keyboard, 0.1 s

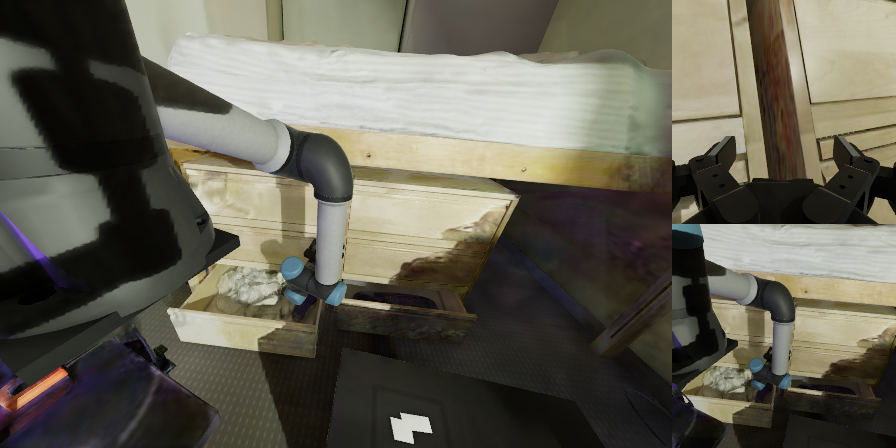R 26 518 786, 47 -34 81, 88 16 -45, 85. Camera -172, 3 48 88, 100 -7 0

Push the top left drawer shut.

> d1 f1
